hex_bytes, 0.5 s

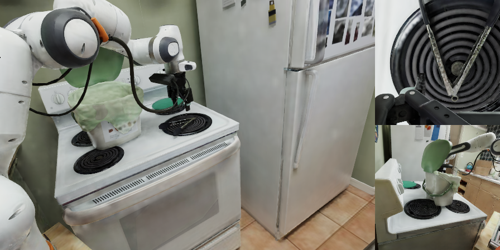R -71 341 887, 0 100 0, -65 0 76, 85. Camera 434, -6 43 90, 99 13 0

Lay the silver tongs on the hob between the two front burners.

7FB7FB820800800800096
